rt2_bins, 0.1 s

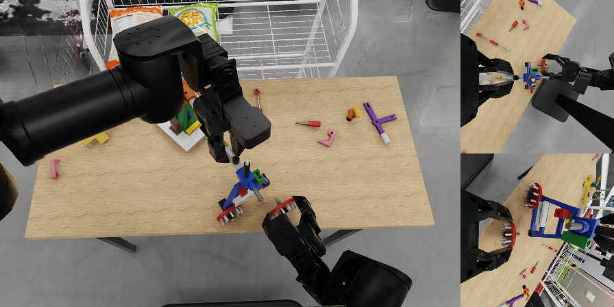R 355 -121 34, 75 13 -65, 45 -82 36, 65. L 429 -2 180, -22 -13 -97, -52 86 1, 14. Camera 157 10 846, 38 -2 -92, -3 -100 0

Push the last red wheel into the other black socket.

0 131 130 128 128 128 128 188 128 128 128 128 128 128 255
